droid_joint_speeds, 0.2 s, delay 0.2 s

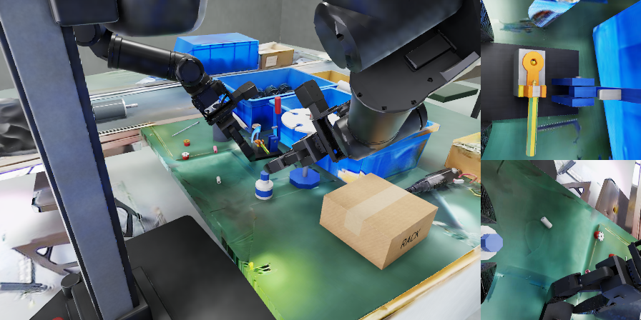R joints -13 -48 57 -80 -5 -19 49, 228 -110 102, -15 75 -64, 98 20 0, 39. L joints 14 7 -20 -93 8 41 10, 321 104 6, 51 -13 -85, -27 -96 -1, 78. Camera -246 -626 523, 51 70 -50, 81 -59 0

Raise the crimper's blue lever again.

[0.00, 0.00, 0.00, 0.00, 0.00, 0.00, 0.00, 0.56, 0.04, -0.04, -0.04, 0.02, 0.02, -0.11, 0.13, 0.28]
